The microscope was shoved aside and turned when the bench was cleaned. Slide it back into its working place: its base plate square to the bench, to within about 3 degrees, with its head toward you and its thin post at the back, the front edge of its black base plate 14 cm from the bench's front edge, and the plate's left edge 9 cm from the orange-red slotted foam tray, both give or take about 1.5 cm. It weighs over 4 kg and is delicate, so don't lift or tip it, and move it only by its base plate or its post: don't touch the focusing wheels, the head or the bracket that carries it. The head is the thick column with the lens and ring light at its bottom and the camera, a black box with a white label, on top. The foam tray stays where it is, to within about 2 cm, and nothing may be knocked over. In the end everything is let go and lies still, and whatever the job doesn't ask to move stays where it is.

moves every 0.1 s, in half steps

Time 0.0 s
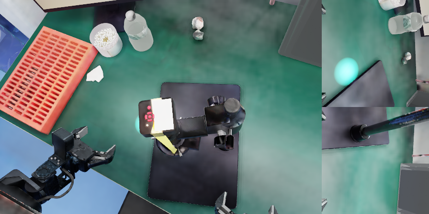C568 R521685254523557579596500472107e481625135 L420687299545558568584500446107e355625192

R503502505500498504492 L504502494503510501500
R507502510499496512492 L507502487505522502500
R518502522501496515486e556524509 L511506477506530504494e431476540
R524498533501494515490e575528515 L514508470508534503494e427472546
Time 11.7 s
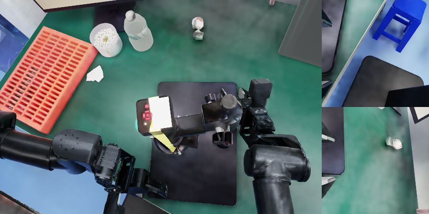C568 R518705334475554580595531508055e525644211 L456706254538587467408539498080e355628282

R489502505504494494500 L505510502510522506500
R487500505 L505506497505512504500
R481500503e508496503 L509502495
R471498501501496502500e508496503 L505502493
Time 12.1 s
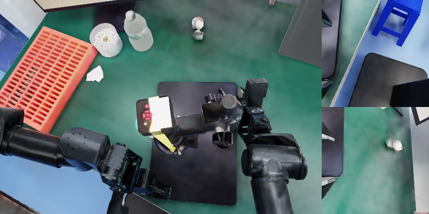C568 R517705335476554580596527510057e526644211 L458707254533589468408537508081e359630283

R462496501503492505500 L508498494
R453496501502492508500 L512496494498500496500
R443494502503490510500 L515492494
R436494506503488510500 L518492491497498495500
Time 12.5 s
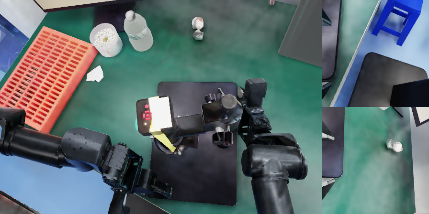C568 R516705335475554580596527511060e526643212 L459707254533589469407537508084e360630283

R429494507501484511507 L520492490499496494507
R422494511500482509500 L522490486499492494500
R416494512503480510500 L523490484497490495500
R410492512503480510500 L524490481497490495500
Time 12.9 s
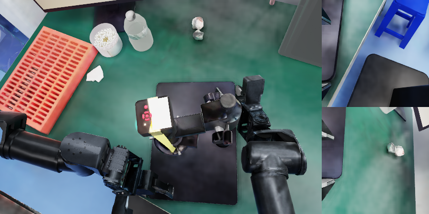C568 R514706336472555579595526516062e526643214 L459707254534589471407537503085e360631282

R409492511501480511500 L524488481497492495500
R500500500500500500500 L500500500500500500500
R500500500500500500500 L500500500500500500500
R502500495 L500500500
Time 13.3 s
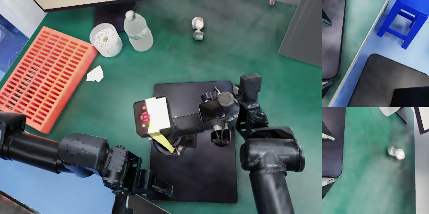C568 R513706337470555578595526518058e526642215 L459707255534590472407536501082e359631282

hold
hold
hold
hold
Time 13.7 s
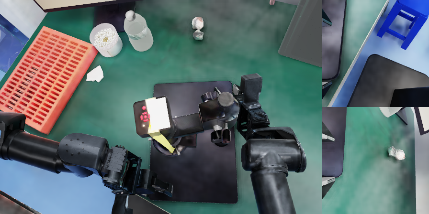C568 R513706337470555578595526519057e527642215 L459707255535590472407536501082e359631282

hold
hold
hold
R493496499501502502500 L495502496498504501500
R488492499501506506500 L494502492496508502500
